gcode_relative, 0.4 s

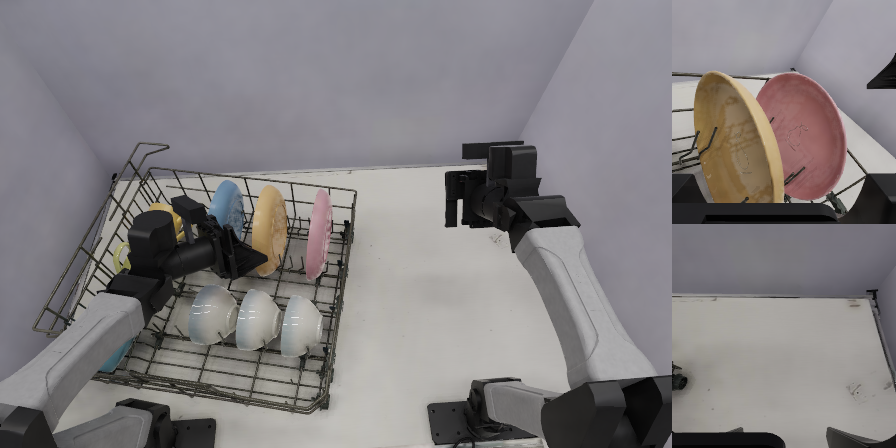R 333 -302 222, 73 -1 -68, 0 -100 1, 72. L 291 114 178, 51 -80 -31, -67 -60 45, 43. Camera -105 -21 844, 57 -3 -82, -6 -100 0

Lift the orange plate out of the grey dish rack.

T2 G91 G1 X5.7 Y-8.0 Z-3.1 A0.4 B0.1 C-0.1 S43.3
